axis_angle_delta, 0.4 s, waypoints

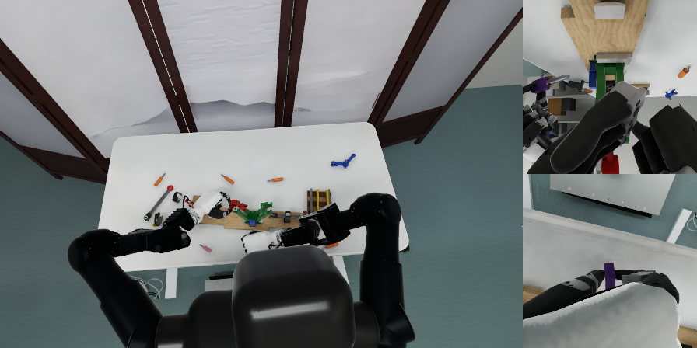R 267 17 48, 10 3 -99, -25 97 0, 9, tips -18 145 183, -14 175 188, -25 143 149, -46 148 144, -68 151 138. L 410 93 101, -10 -84 -52, 99 -13 1, 5, tips 45 125 188, 46 174 194, 49 130 149, 69 135 140, 89 138 130. Camera -7 12 1143, 47 -3 -88, -7 -100 0

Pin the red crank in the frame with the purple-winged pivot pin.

right position: 0.0 0.0 0.0; gripper: 0.0; thumb: 0.0 0.0 0.0; index: 0.0 0.0 0.0; middle: 0.0 0.0 0.0
left position: 0.0 -0.5 -0.6; rotation: 0.00 -0.76 -0.66 0.3; gripper: 0.0; thumb: 0.0 0.0 0.0
